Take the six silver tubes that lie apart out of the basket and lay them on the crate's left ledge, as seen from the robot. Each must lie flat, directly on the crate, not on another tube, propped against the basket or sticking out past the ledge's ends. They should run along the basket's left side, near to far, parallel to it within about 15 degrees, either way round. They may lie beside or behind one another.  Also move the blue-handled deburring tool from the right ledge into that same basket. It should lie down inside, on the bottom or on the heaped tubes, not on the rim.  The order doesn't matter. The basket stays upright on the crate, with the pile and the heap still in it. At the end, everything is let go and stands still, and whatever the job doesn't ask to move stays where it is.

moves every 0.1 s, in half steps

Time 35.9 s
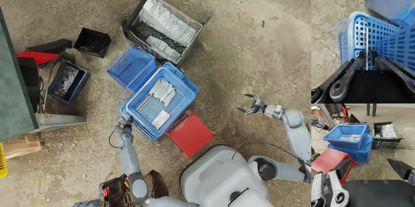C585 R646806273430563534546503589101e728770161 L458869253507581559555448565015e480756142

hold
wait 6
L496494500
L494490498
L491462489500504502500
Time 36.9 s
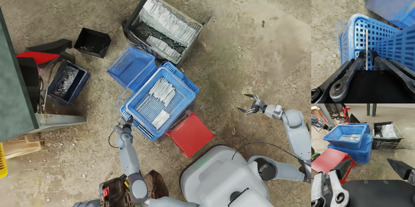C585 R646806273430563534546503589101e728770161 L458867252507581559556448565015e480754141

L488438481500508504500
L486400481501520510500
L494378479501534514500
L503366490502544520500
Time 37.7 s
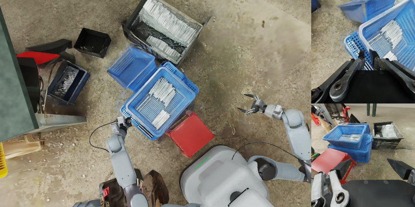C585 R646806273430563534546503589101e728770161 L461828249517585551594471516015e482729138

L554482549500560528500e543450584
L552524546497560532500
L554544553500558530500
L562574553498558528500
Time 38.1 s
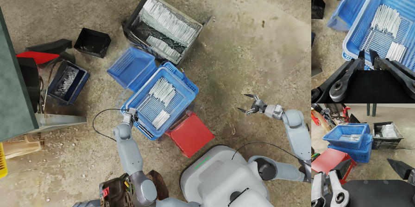C585 R646806273430563534546503589101e728770161 L471833259518589542596494472015e490726155

L564592555498560528500
L556606551496554526500
L550614546496546524500
L530598529499530516500e522580544
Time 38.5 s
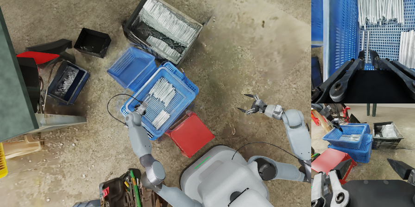C585 R646806273430563534546503589101e728770161 L481854268515593534578510438015e499738172

L515578515499514508500e508572519
L505542510
L505520506
L503506506
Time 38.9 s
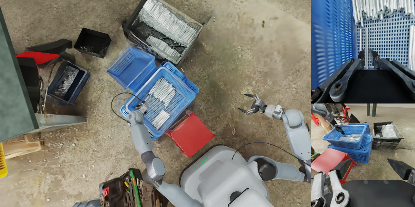C585 R646806273430563534546503589101e728770161 L482862270514593534576511436015e499746174

L504504504
L506502502
L506502502
L506502502
L506502502
L506502502
L506502502
L504502500
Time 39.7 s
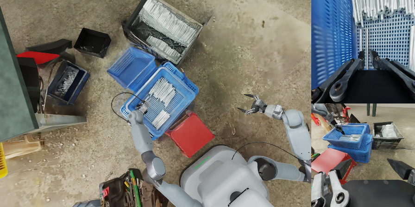C585 R646806273430563534546503589101e728770161 L482863270515593534576511436015e500747174

hold
hold
L502512504
L505524508
L506532504
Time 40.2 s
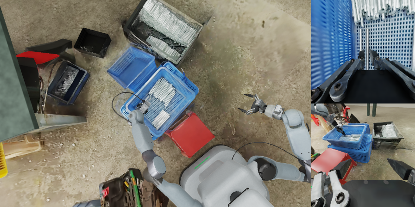C585 R646806273430563534546503589101e728770161 L483866271515593534576512436015e501749175

L502532502
L498524500e498532498
L498516500e496524496
L500506500
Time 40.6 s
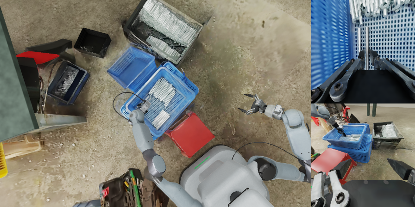C585 R646806273430563534546503589101e728770161 L483870272515593534575512435015e501754175

L498504498
L498504496500500500485
L498504496500500500485
L498504496500500498492
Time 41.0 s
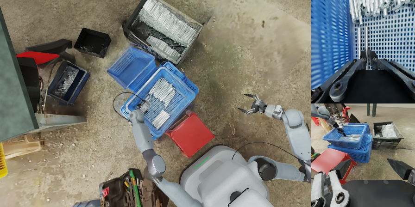C585 R646806273430563534546503589101e728770161 L483870272515593534575512435008e501754175

L498502498498500500493
L498502498498500500493
L498502498
L498504496
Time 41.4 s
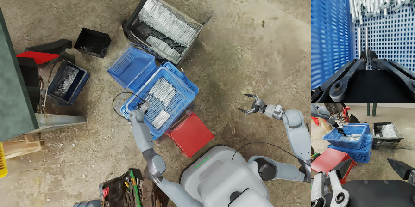C585 R646806273430563534546503589101e728770161 L483870272515593534575511435008e501755175

L498504496
L498502496
L500502496
L500502496
L498502496
L498502496
L498502496
L498502496
L498502496
L498502496
L500502498
L500502498
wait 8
L500494498
L500488500
L502448504500496498493
L501410508502490496493
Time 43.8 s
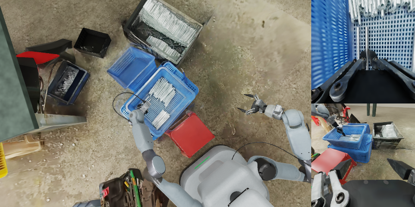C585 R646806273430563534546503589101e728770161 L483865270515593532577509437008e500750174

L497370516505480492493
L499360512505472488493e466424451
L490356503505460484493e459430436
L486356497506452480493
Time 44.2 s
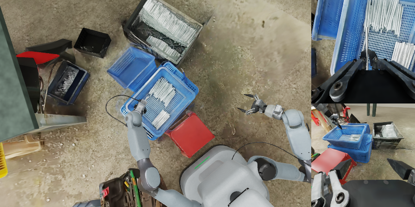C585 R646806273430563534546503589101e728770161 L481839269514592537592502460008e493736163

L464376475506448478493
L444396455506442478493
L427438440504444480493
L435462442504450480493e489446443
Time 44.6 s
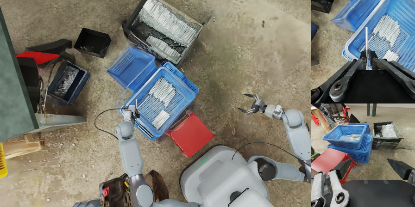C585 R646806273430563534546503589101e728770161 L471823261513589544599488496008e486728148

L431496438501452482493e496458455
L423510439501452486493
L436538449501450484493
L449556460501450482493e488516477
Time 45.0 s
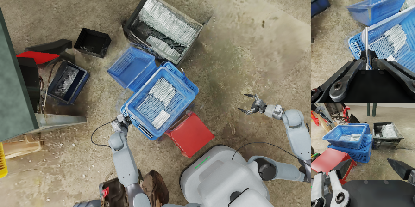C585 R646806273430563534546503589101e728770161 L457828249507587549589472537008e482726139

L468594475502452480493e492532501
L471616484499452484493
L489630493499458484493
L498626506501464488493
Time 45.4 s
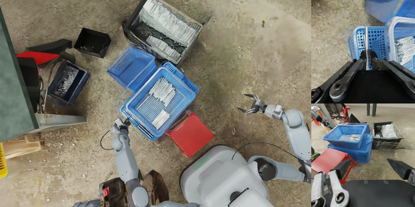C585 R646806273430563534546503589101e728770161 L453852247501587550568462563008e481737141

L505606516501474492493
L510588521500484494493e501578518
L502552520502492498493e500560504
L501528516504494498493
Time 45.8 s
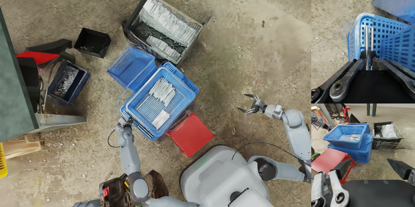C585 R646806273430563534546503589101e728770161 L456870249500587549560460570008e481750145

L495506514
L497500512
L497496510502500502514
L499494508502500502508
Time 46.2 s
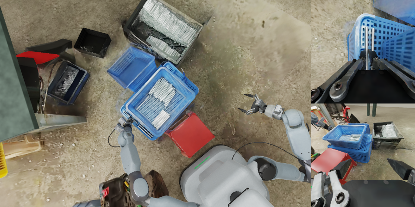C585 R646806273430563534546503589101e728770161 L455870250500586550559460570012e481752145

L500494506502500500505e497508492
L498496502e497508492
L498496502
L498496502
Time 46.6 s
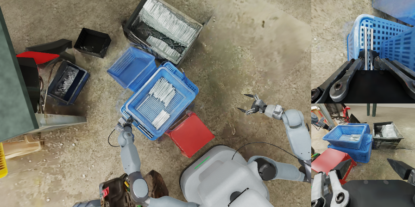C585 R646806273430563534546503589101e728770161 L455870250500586551559459570015e481753144

L498496502
L498496502
L498496502
L498498502
L498498504
L498498504
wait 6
L500492500
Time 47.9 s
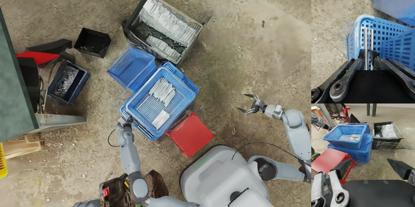C585 R646806273430563534546503589101e728770161 L455870250500586551559459570015e481752144

L498488498
L493456493500504502500
L487430489500508504500
L487392491501520510500
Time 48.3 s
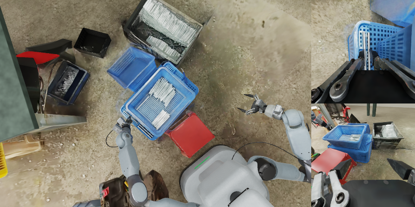C585 R646806273430563534546503589101e728770161 L454860249500586550564461566015e480746141

L495372490499530514500
L504360502501542518500
L511362511502550522500
L521392518500554524500
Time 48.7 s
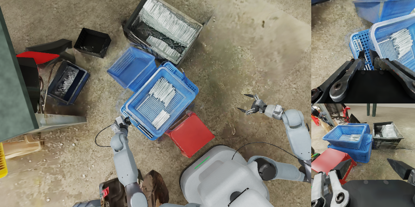C585 R646806273430563534546503589101e728770161 L455834248504587549587473541015e481731137

L528418524500556524500
L541460538498558526500e536446555
L542484546500560528500e542454574
L546522548498562530500
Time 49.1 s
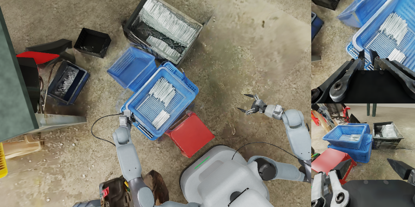C585 R646806273430563534546503589101e728770161 L464828256509588546600492497015e487723148

L544544550498560528500
L552574554498560526500
L551590556498560526500
L546606550496554524500
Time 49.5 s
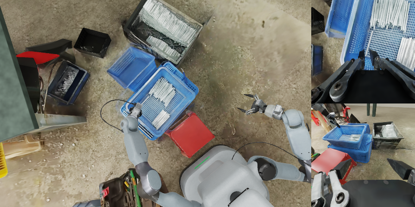C585 R646806273430563534546503589101e728770161 L474843268511591541588511453015e495731164

L540614547498548522500
L522598530499532516500e521586542
L507578513499516508500e508574519
L501540510
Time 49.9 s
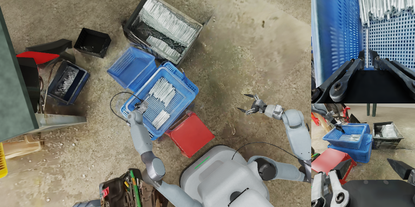C585 R646806273430563534546503589101e728770161 L478861273511592538575518436015e499745174

L500520504
L498504504
hold
hold
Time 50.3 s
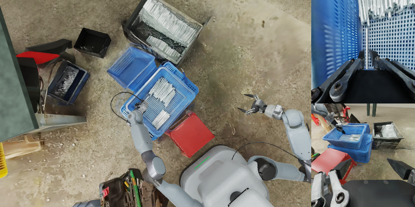C585 R646806273430563534546503589101e728770161 L478863273511592538575518436015e500748174

hold
L500512506
L501524512
L503532508
L500530504
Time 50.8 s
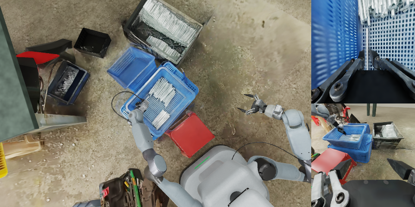C585 R646806273430563534546503589101e728770161 L478868275511592538575518436015e502752176

L496522500
L498516498
L500508500
L500504500e495512494
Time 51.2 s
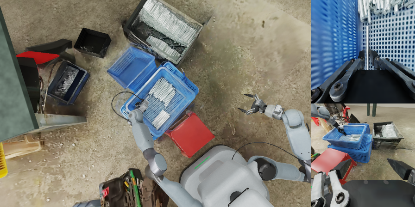C585 R646806273430563534546503589101e728770161 L478870275510592538574519436015e502755176

L502504498498500500485e493512491
L504504496500498498485
L500502498500498500492
L498502496498498500493
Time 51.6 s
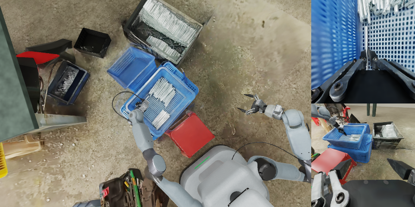C585 R646806273430563534546503589101e728770161 L478870276510592539575519436008e501756175

L498502496498500500493
L498502496
hold
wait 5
L500494498
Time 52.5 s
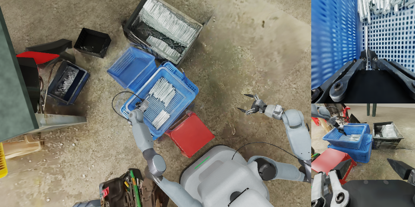C585 R646806273430563534546503589101e728770161 L478870275510592538575518436008e501755175

L500486500
L502446504500494498493
L499408508502488496493
L497370512504476494493
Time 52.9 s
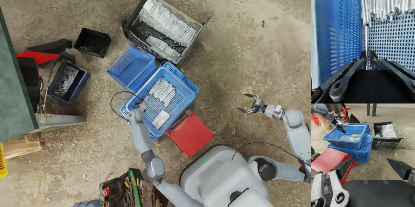C585 R646806273430563534546503589101e728770161 L478861275510592538578516439008e499749174

L501358506503466490493
L495356494503456486493e461424439
L481360482503446484493e460434428
L467388465506442480493
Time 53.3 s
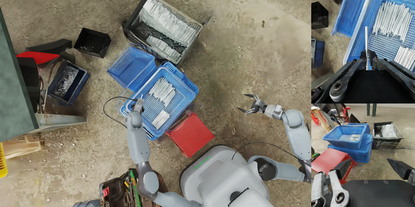C585 R646806273430563534546503589101e728770161 L475831271504591541597507475008e492731161

L458414452503444482493
L451454440501450484493
L447472441501456488493
L443496437499456488493e501454466
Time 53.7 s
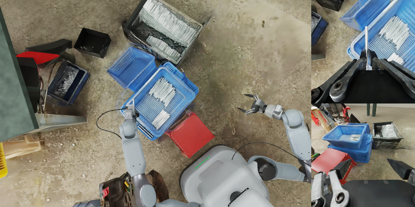C585 R646806273430563534546503589101e728770161 L466823261500590543599494512008e488722149

L441506437499454490493e495470465
L443532441499452488493
L449554444501448486493
L460594453499448484493
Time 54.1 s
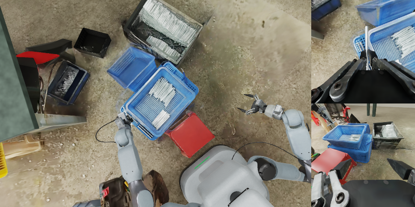C585 R646806273430563534546503589101e728770161 L455831250492590542586485548008e485723144

L473622462499452484493e487552511
L482636474499458488493e490568523
L484638481499464490493
L498620498501476492493
